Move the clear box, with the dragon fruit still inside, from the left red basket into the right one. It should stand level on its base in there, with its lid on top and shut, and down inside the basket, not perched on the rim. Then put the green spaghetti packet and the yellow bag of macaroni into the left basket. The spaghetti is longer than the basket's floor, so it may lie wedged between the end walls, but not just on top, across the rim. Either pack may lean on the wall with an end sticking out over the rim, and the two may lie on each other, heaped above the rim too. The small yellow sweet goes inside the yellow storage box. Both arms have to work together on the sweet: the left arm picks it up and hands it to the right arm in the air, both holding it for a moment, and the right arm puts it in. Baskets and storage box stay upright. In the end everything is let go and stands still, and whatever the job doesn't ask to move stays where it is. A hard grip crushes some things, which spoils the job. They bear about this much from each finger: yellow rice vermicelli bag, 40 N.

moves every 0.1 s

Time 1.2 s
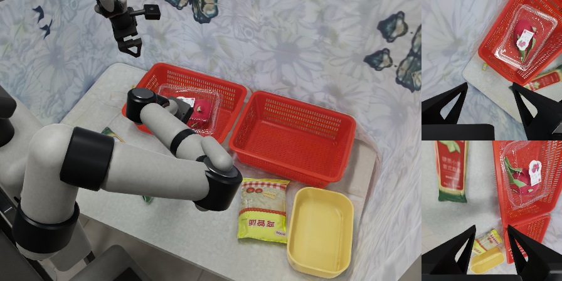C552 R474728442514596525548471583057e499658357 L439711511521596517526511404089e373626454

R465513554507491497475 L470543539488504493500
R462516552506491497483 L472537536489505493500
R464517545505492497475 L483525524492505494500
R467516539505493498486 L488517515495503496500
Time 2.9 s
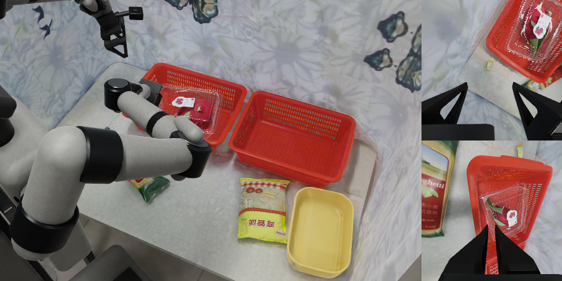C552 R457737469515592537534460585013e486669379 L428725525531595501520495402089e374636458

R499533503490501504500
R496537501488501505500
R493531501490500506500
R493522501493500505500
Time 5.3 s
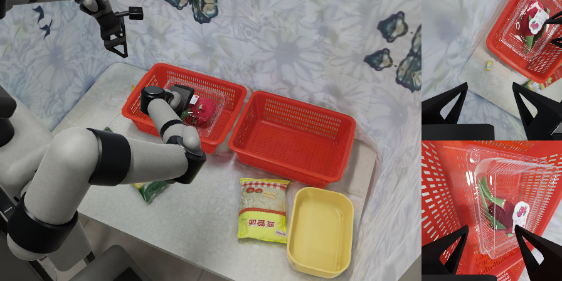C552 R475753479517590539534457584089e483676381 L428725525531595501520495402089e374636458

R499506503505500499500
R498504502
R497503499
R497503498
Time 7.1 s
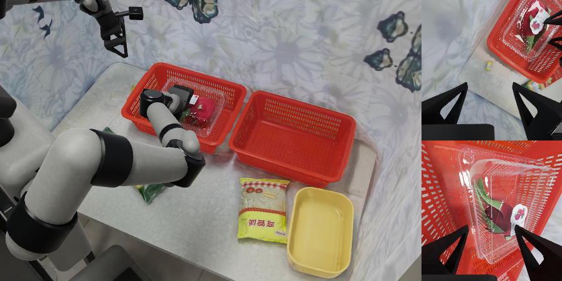C552 R475754480518587545533451581089e483678380 L428725525531595501520495402089e374636458

R501504502505500498500
R504505502503500498500
R505503503502500498500
R505502503502500498500
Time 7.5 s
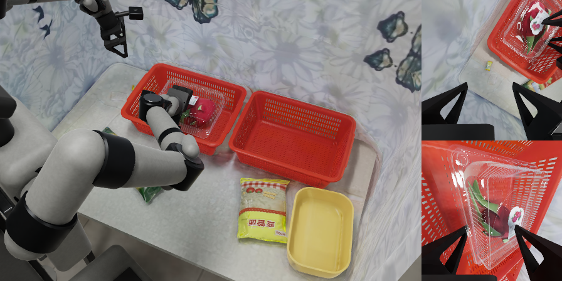C552 R475755482519585550532447578089e482681379 L428725525531595501520495402089e374636458

R505499502503500497500
R504498502504501497500
R504495501506501496496
R504493499507500496500
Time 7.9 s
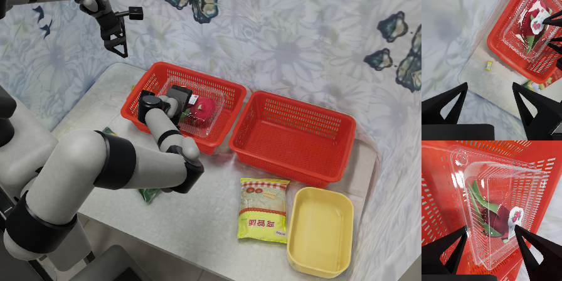C552 R475754482520582554532443575089e482682378 L428725525531595501520495402089e374636458

R503491497508500495485
R504490497509500494486
R505490496509500494477
R505489497509500494479
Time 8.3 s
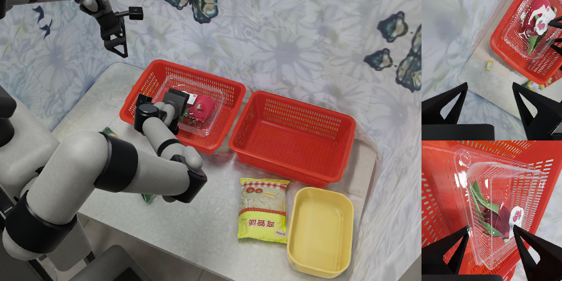C552 R474753480523576561530435570083e484684374 L428725525531595501520495402089e374636458

R505489497508501494472
R504491498507501495477
R504494497505500496460
R504496498503500497460
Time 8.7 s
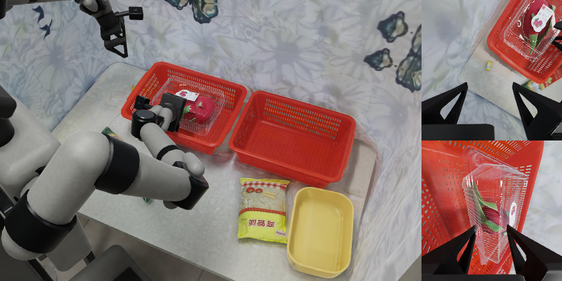C552 R474750479526569568527428563056e485686371 L428725525531595501520495402089e374636458

R504497498501500498460
R503497498500500498460
R504495498500501498460
R504493499500501498460
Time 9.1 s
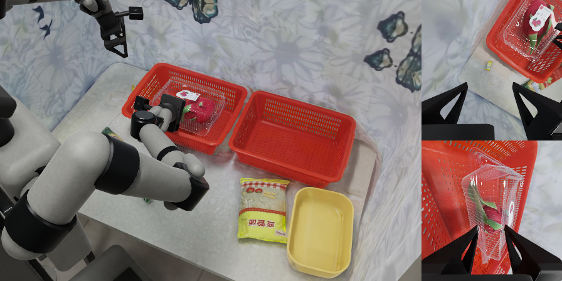C552 R474749478527568568527427563049e485686371 L428725525531595501520495402089e374636458

R505491500501500498460
R505490501501500498460
R504488501
R503486501502500497490
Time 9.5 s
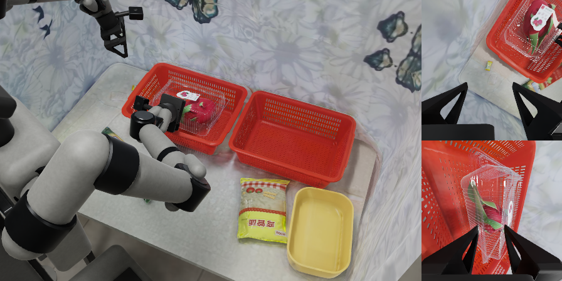C552 R474748478527568568527426562048e486685370 L428725525531595501520495402089e374636458

R503482501504500496490
R503479500506500496490
R503473500508500495490
R503469500509500494460
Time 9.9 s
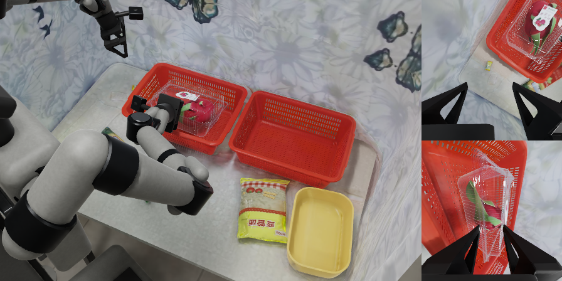C552 R473744475528564571526423559043e487685367 L428725525531595501520495402089e374636458

R502463499511500493460
R503457499514500492460
R503455499513500493460
R503457498511500493460
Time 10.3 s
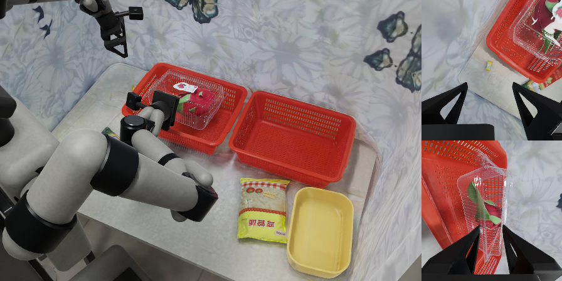C552 R471732472531553578522416549041e490684363 L428725525531595501520495402089e374636458

R503460500510500493490
R503464501509500494490
R503474503506500496490
R504482504505499496490
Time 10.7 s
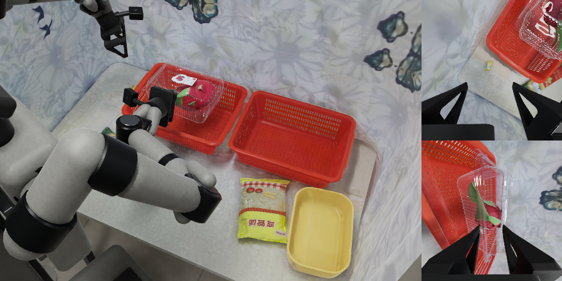C552 R471726471533548581520412544041e491682362 L428725525531595501520495402089e374636458

R505486505504500496490
R504486505504500496490
R502485506503499497490
R502485506503499497490
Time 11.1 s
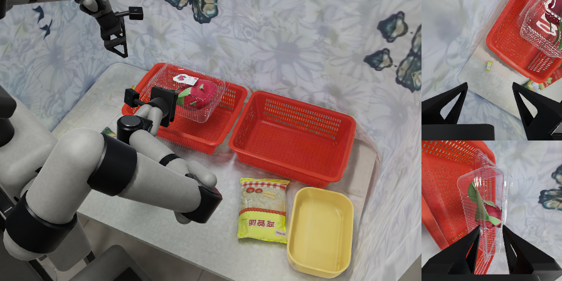C552 R472725471533547582519412543041e491682361 L428725525531595501520495402089e374636458

R501489505503500498490
R500494503
R500496501
hold
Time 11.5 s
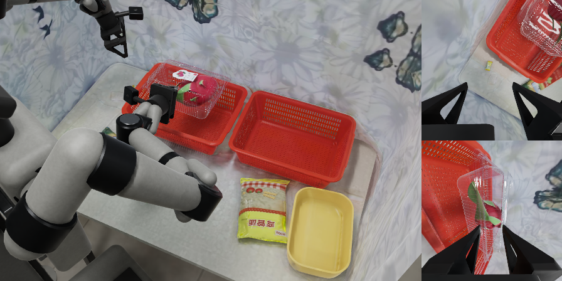C552 R472723472534545583517410541041e492681362 L428725525531595501520495402089e374636458

hold
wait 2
R508499498
R515499495
R528499490
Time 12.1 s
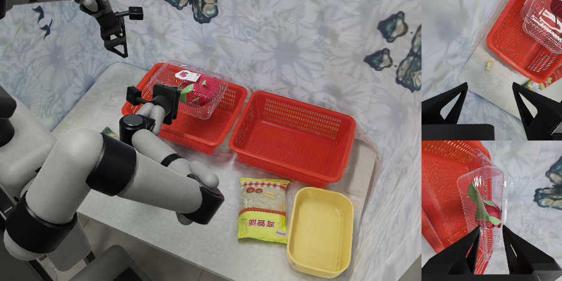C552 R475722470534544583517410541041e493680359 L428725525531595501520495402089e374636458

R535499487
R545499483
R551500479
R557500476
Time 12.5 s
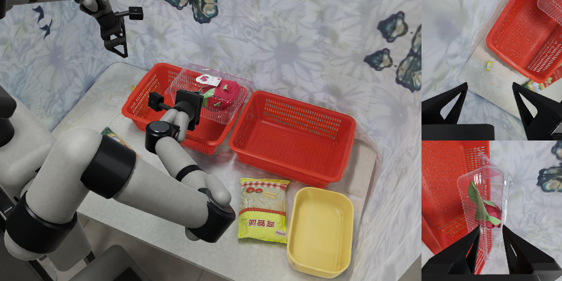C552 R490721465533543584517410540041e497676349 L428725525531595501520495402089e374636458

R559500475
R558499476
R559499476
R560500475
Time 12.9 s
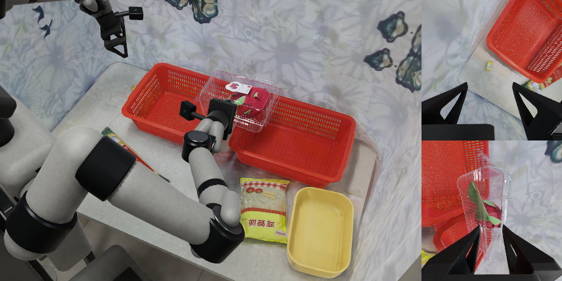C552 R515720456533543584516410540041e501668336 L428725525531595501520495402089e374636458

R560500474500501500490
R559500474
R558501475
R556505476
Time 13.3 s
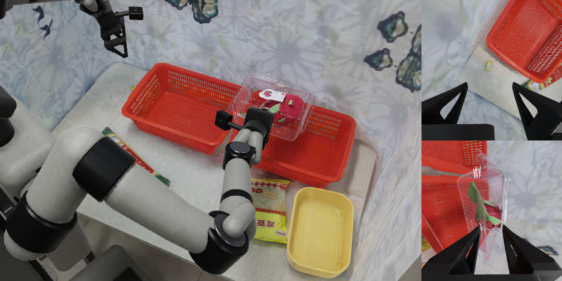C552 R535719448533543584515410540041e502664330 L428725525531595501520495402089e374636458

R554508477498501502490
R537523486494501504490
R522535495490501505490
R503540506490499507490
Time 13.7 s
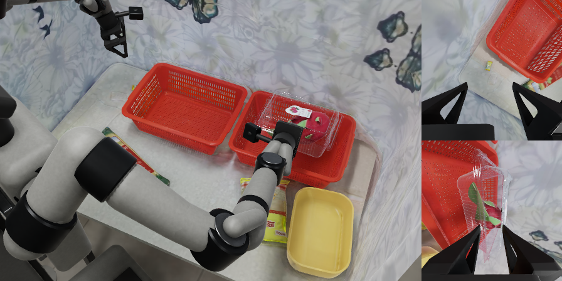C552 R554728442534552579519414548041e502666333 L428725525531595501520495402089e374636458

R496538511491498507490
R499531509492499505490
R502524506494500503490
R501517505496500503490
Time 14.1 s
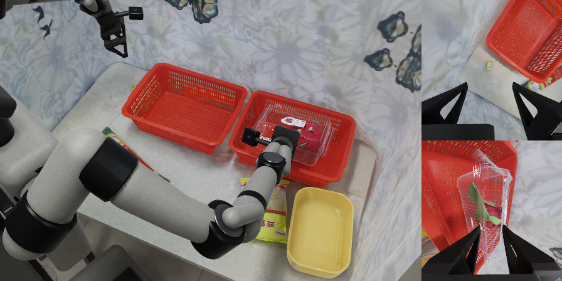C552 R553740445530561573522421557041e501671340 L428725525531595501520495402089e374636458

R499515504496500503490
R499510503497500503514
R500506503498500502509
R501507503496500503514
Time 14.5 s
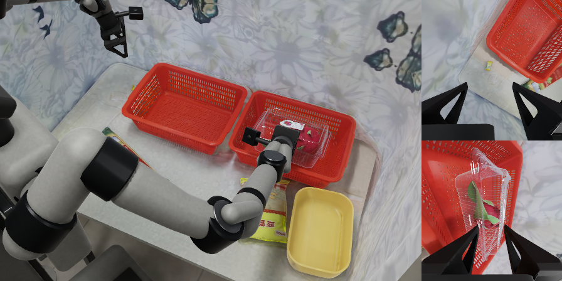C552 R554743446529564571524423560050e501673344 L428725525531595501520495402089e374636458

R500512503492500504507
R501512505488500506513
R501510508487500506510
R501508510488500506517
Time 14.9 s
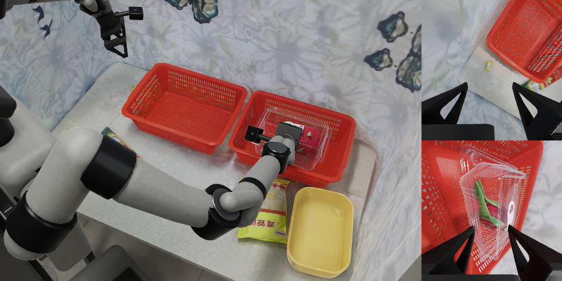C552 R555748448525576560528435571066e500673351 L428725525531595501520495402089e374636458

R500511510488500506512
R499512508488500506518
R498511509488499506512
R495507504489499506511
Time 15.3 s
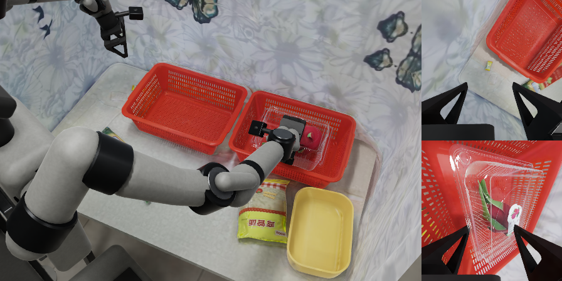C552 R557752450520587546532450580086e498672362 L428725525531595501520495402089e374636458

R492506499490500506505
R494503497495499504500
R498502498
R499503497
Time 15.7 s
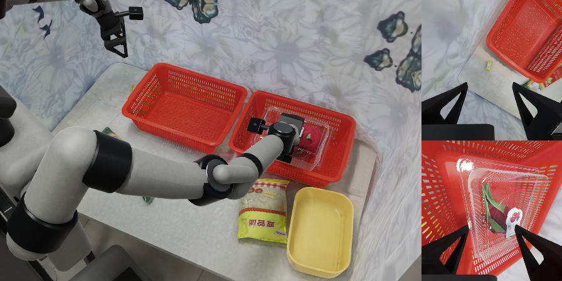C552 R555752450517590541533455583089e497671365 L428725525531595501520495402089e374636458

R499504496
R498504497
R498504497
R498503497
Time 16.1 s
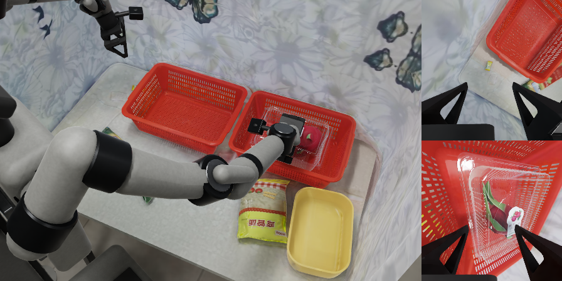C552 R555752450517590541533456583089e497671365 L428725525531595501520495402089e374636458

R498502499
R499501499
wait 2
R498496498502500499500
R498492496503500499500
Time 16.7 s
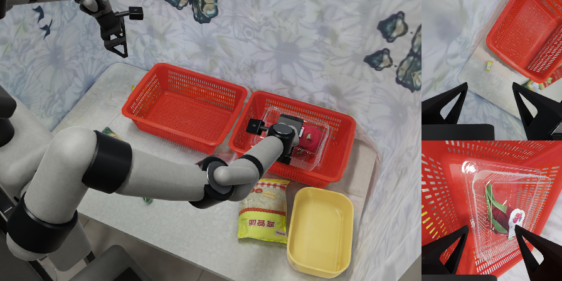C552 R553752449515590541533456584089e498671362 L428725525531595501520495402089e374636458

R501485492508501496500
R504477491513502493500
R503473486518501491500
R503471484521501490500
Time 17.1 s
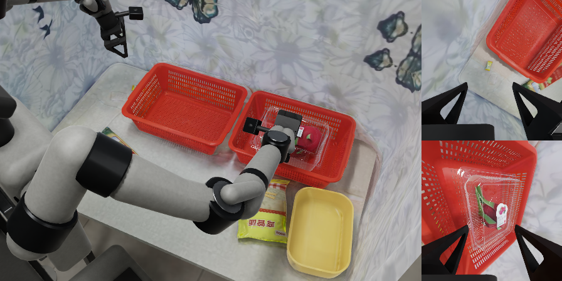C552 R553741448523576560527436571089e501668348 L428725525531595501520495402089e374636458

R499473477518502492500
R496474474515502494500
R493471471511501495500
R493471467506501496500
